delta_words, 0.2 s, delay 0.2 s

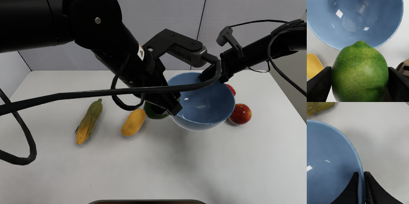R 162 351 408, -71 68 17, 40 20 89, 5. L 20 271 241, 42 88 22, 58 -6 -81, 67. Camera 533, 0 76 65, 100 0 0

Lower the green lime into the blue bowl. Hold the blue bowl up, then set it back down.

R right 2 up 11 near 1 tipaway 0 close 5 L right 78 up 29 away 64 tipaway 10 cw 11 tipright 12 close 40
